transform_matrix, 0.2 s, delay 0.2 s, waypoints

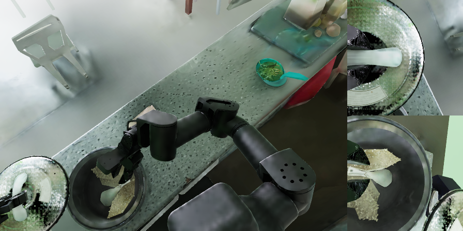R 331 150 204, -15 58 -80, 97 24 0, 24. L 451 437 278, 35 -14 -93, -38 -92 0, 24. Camera 153 28 1010, 30 -21 -93, -58 -82 0
right matrix: -0.192 0.970 -0.146 0.331 0.778 0.241 0.580 0.150 0.598 -0.002 -0.802 0.204; gripper: 0.024
left matrix: 0.857 -0.380 0.348 0.451 -0.354 -0.925 -0.138 0.437 0.375 -0.005 -0.927 0.278; gripper: 0.024

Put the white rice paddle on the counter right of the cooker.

right matrix: -0.236 0.965 -0.115 0.330 0.865 0.262 0.428 0.148 0.443 0.001 -0.896 0.162; gripper: 0.037
left matrix: 0.863 -0.373 0.341 0.451 -0.348 -0.928 -0.136 0.437 0.367 -0.001 -0.930 0.278; gripper: 0.000
